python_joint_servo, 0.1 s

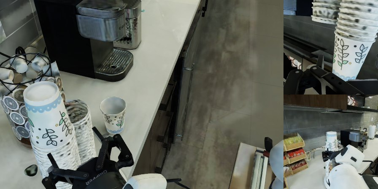R joints -42 -98 79 -140 19 148 56, 465 276 345, 86 -51 -2, 50 85 -13, 88. Camera 206 526 763, 32 -68 -66, -91 -42 0
arm.servo_j([-0.733, -1.715, 1.375, -2.437, 0.336, 2.581, 0.984])
arm.gripper.move(0.088)

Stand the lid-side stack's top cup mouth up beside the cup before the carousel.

arm.servo_j([-0.816, -1.753, 1.351, -2.282, 0.155, 2.428, 1.214])
